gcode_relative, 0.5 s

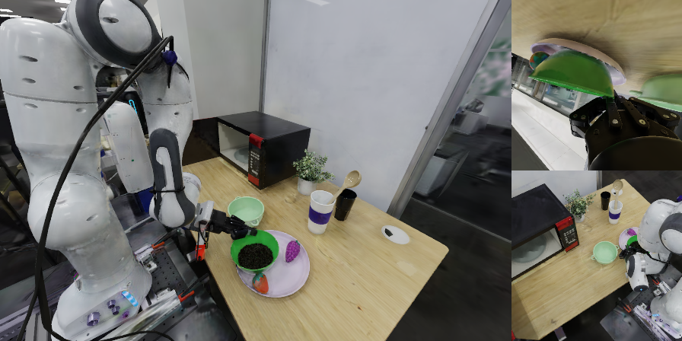R 388 -117 64, 71 -56 -43, 49 83 -26, 7. Camera 67 -484 606, 58 64 -51, 74 -68 0

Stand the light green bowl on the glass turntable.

G91 G1 X-0.2 Y-0.4 Z43.3 A0.1 B0.4 C-0.1 S0.0
